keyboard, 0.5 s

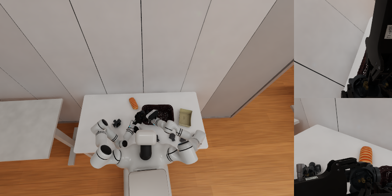R -16 1272 579, -54 62 57, 75 4 66, 12. L -49 1271 581, 40 33 85, 39 78 -49, 54. Camera 1444, 0 86 51, 100 0 0

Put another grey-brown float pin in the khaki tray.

R> a2 f3 w2 x12 L> a1 w1 x41
